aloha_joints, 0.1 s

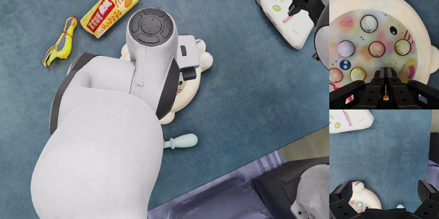R joints -1 -40 0 -154 1 112 45, 325 -254 301, -3 2 -100, -100 3 3, 85. L joints -12 13 -17 -140 8 153 24, 418 7 70, 0 0 -100, -97 26 0, 1. Camera 206 88 945, 16 -8 -98, -43 -90 0
[-0.217, 0.231, -0.291, -2.449, 0.144, 2.664, 0.421, 0.02, -0.011, -0.704, -0.005, -2.683, 0.010, 1.951, 0.792, 1.00]

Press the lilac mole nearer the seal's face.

[-0.216, 0.195, -0.307, -2.418, 0.116, 2.598, 0.431, 0.00, -0.011, -0.704, -0.005, -2.683, 0.010, 1.951, 0.792, 1.00]
